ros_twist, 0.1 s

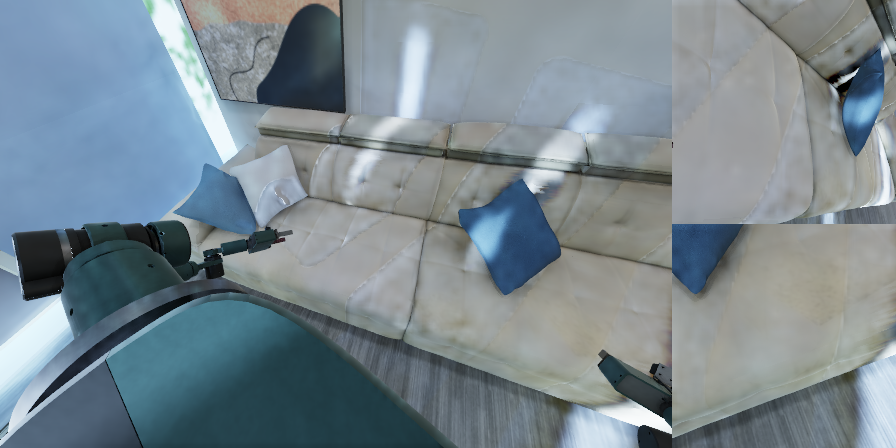R 651 -399 337, 75 0 -66, -1 -100 -1, 86. L 449 621 286, 89 -28 -36, 14 -59 80, 86. Base. Head 40 49. Camera 150 38 1015, 49 46 -74, 64 -77 -7

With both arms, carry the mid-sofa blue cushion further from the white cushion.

right_twist: {linear: {x: 0.000, y: 0.000, z: 0.000}, angular: {x: 0.00, y: 0.00, z: 0.00}}
right_gripper: {position: 0.086}
left_twist: {linear: {x: 0.000, y: 0.000, z: 0.000}, angular: {x: 0.00, y: 0.00, z: 0.00}}
left_gripper: {position: 0.086}
cmd_vel: {linear: {x: 0.047, y: -0.017}, angular: {z: -0.06}}
head: {pan: 0.00, tilt: 0.00}
